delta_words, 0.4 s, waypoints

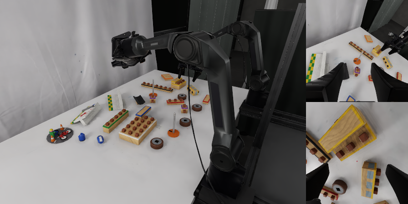R 217 424 1128, -29 95 -8, 93 31 21, 99. L -80 222 801, 10 42 90, 95 -32 4, 48. Camera 497, 0 47 88, 100 0 0

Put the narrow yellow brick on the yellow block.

R right 23 up 5 near 22 tipnear 16 cw 24 tipleft 4 open 1 L right 0 tipaway 0 open 1
